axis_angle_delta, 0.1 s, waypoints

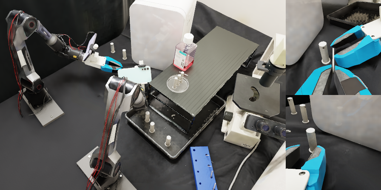R 448 45 30, 63 68 -39, 74 -68 1, 33. L 399 113 69, 61 -69 -39, -76 -64 -7, 2. Camera -108 -562 904, 44 44 -79, 71 -71 0

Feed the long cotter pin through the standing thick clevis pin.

right position: 0.2 0.0 0.1; rotation: 0.95 -0.24 -0.20 0.8; gripper: 3.4
left position: 0.7 0.6 -0.6; rotation: -0.59 0.57 0.56 3.8; gripper: 0.0
